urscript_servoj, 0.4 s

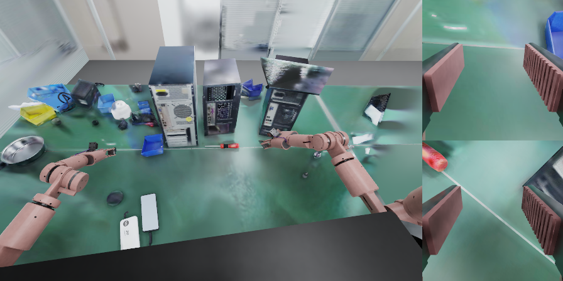R joints -90 74 101 -95 31 53 -33, 603 -363 139, 67 15 -72, 49 -82 28, 50. L joints -90 -99 98 -95 18 48 -26, 619 389 140, 73 -5 -68, -4 -100 3, 50. Torso joints 243. Base. Head -6 50. Camera 61 -8 835, 62 -10 -77, -13 -99 2
servoj([-1.5737, 1.2960, 1.7550, -1.6585, 0.5343, 0.9294, -0.5695]) # right
rq_move(97) # right
servoj([-1.5706, -1.7358, 1.7039, -1.6589, 0.3120, 0.8413, -0.4508]) # left
rq_move(99) # left
set_torso([0.243])
set_base([0.000, 0.000, 0.0000])
set_head([-0.1026, 0.8718])

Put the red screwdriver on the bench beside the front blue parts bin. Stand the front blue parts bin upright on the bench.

servoj([-1.2987, 1.2443, 1.5368, -1.4950, 0.5572, 1.0639, -0.8495]) # right
rq_move(101) # right
servoj([-1.7158, -1.7687, 1.7297, -1.5328, 0.2650, 0.8608, -0.4808]) # left
rq_move(101) # left
set_base([0.000, 0.000, 0.0001])
